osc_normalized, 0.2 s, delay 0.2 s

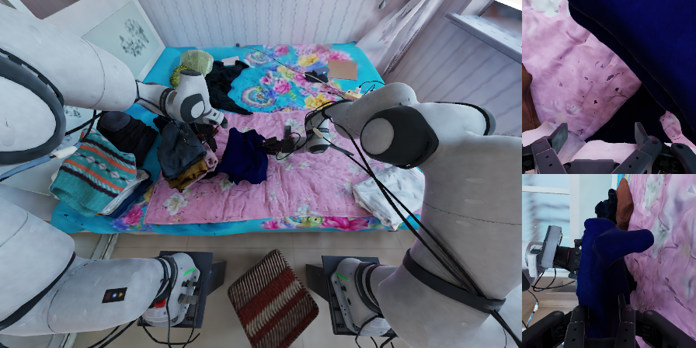R 570 35 101, -5 100 -6, 6 -6 -100, 36. L 567 297 109, -8 11 -99, -81 -58 0, 89. Camera 75 5 715, 48 3 -88, 3 -100 -2

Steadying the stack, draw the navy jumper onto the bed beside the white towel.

[0.004, -0.042, 0.002, 0.000, 0.000, 0.000, 0.99, 0.000, -0.002, -0.015, 0.000, 0.000, 0.000, -1.00]
